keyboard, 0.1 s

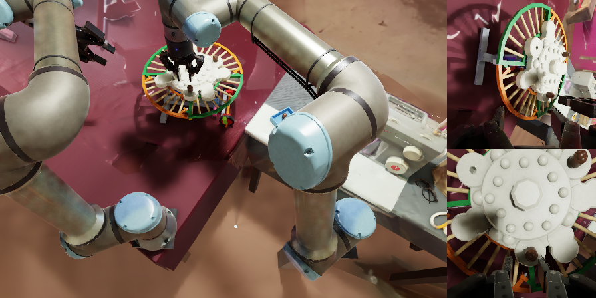R -136 684 636, -3 100 0, 99 3 -11, 35. L -375 624 670, 71 71 -2, 71 -70 5, 60. Camera 975, -1 88 47, 100 1 0

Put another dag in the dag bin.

R> d1 q1 x1
